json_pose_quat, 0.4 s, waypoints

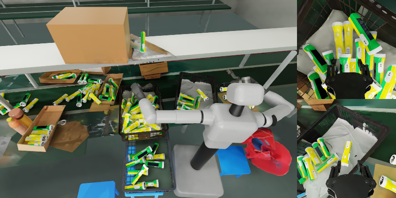R 536 -133 219, 52 53 -67, 56 -80 -21, 50. L 372 601 140, 40 -18 -90, -69 -71 -16, 63. Camera -573 515 1195, 67 3 -74, 5 -100 1
{"right": {"position": [0.536, -0.133, 0.219], "rotation": [0.210, -0.883, -0.233, -0.350], "gripper": 0.050}, "left": {"position": [0.372, 0.601, 0.140], "rotation": [0.006, 0.897, -0.382, 0.224], "gripper": 0.063}}

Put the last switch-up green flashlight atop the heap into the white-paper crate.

{"right": {"gripper": 0.051}, "left": {"position": [0.362, 0.628, 0.127], "rotation": [-0.007, 0.895, -0.391, 0.213], "gripper": 0.065}}
